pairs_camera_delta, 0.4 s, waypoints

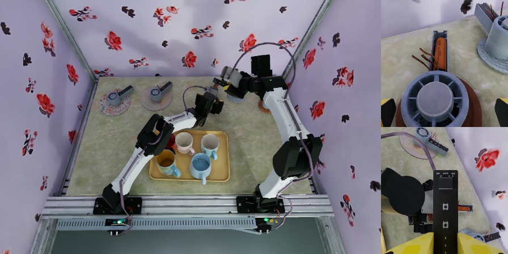R 156 -174 884, -56 -14 82, 38 -92 10, 19. L 111 -150 1132, 33 -51 80, 93 33 -17, 92. Camera 960, 1 -51 -86

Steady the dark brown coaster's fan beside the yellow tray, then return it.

R: position x=-1 y=+0 z=+1 rotation rx=+0.2 ry=-0.2 rz=+0.0 grip=-19 | L: position x=-2 y=-4 z=+12 rotation rx=-0.2 ry=+0.2 rz=-0.7 grip=+1
